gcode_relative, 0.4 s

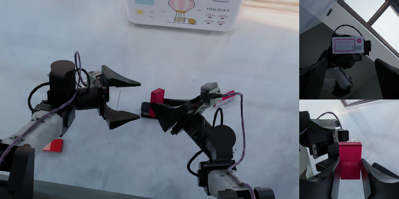R 424 -12 172, 65 76 8, 66 -50 -57, 35. L 421 54 175, 35 -91 -22, 64 6 76, 87. Camera 47 -45 1033, 41 7 -91, 16 -99 0

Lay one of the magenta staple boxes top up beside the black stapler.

T1 G91 G1 X0.3 Y-0.2 Z1.2 A-0.2 B-0.4 C-0.2 S0.0
T2 G91 G1 X0.2 Y0.3 Z0.0 A0.0 B0.0 C0.0 S87.0
